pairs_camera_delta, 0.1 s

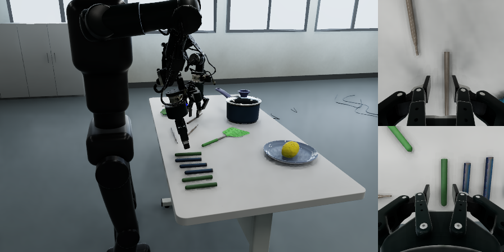R -12 66 1158, 23 90 37, 14 35 -93, 43. L 24 -54 1521, -7 98 21, -89 -15 43, 36. Camera 509, 0 -94 -35

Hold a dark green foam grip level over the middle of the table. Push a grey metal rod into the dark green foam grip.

R: position x=+0 y=+0 z=+0 rotation rx=+0.0 ry=-0.1 rz=+0.0 grip=-1 | L: position x=+3 y=-5 z=+22 rotation rx=+0.2 ry=-0.3 rz=+0.1
